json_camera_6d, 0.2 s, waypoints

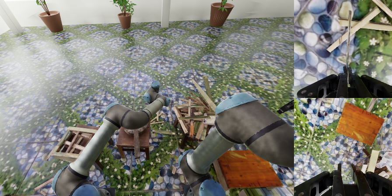R 759 72 755, -5 56 83, -93 28 -25, 24. L 52 62 1416, -8 59 80, -71 54 -46, 5. Camera 1150, -3 -68 -73
{"right": {"position": [0.759, 0.072, 0.755], "rotation": [0.372, 0.777, -0.508, -0.927, 0.283, -0.246], "gripper": 0.024}, "left": {"position": [0.052, 0.062, 1.416], "rotation": [0.704, 0.605, -0.373, -0.706, 0.536, -0.462], "gripper": 0.005}}

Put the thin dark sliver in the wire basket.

{"right": {"position": [0.759, 0.072, 0.755], "rotation": [0.367, 0.778, -0.509, -0.929, 0.281, -0.240], "gripper": 0.025}, "left": {"position": [0.066, 0.015, 1.302], "rotation": [0.432, 0.726, -0.535, -0.901, 0.329, -0.282], "gripper": 0.000}}
